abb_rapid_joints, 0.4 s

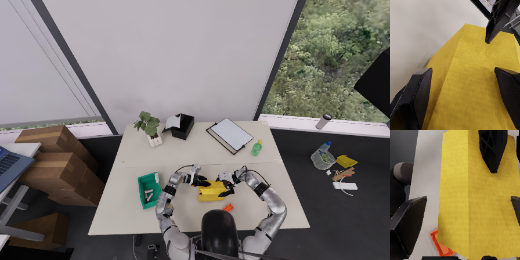R joints -99 -62 84 10 66 24 68, 286 -40 162, -15 70 -70, 99 8 -14, 83. L joints -67 43 -34 26 -62 59 -53, 332 20 132, 3 -91 -42, -72 -31 62, 61. Camera -57 70 1039, 65 3 -76, 3 -100 -1
T_ROB_R: MoveAbsJ [-99.3,-62.5,84.3,9.6,66.0,24.2,68.4], vmax, fine, tool0;
T_ROB_R: g_MoveTo 82.9;
T_ROB_L: MoveAbsJ [-67.5,42.6,-34.2,25.8,-62.5,59.0,-53.0], vmax, fine, tool0;
T_ROB_L: g_MoveTo 61.1;

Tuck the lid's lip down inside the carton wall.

T_ROB_R: MoveAbsJ [-99.7,-59.4,83.8,9.3,67.4,25.9,65.0], vmax, fine, tool0;
T_ROB_R: g_MoveTo 83.6;
T_ROB_L: MoveAbsJ [-67.7,42.5,-34.3,25.7,-62.7,59.0,-53.0], vmax, fine, tool0;
T_ROB_L: g_MoveTo 62.0;
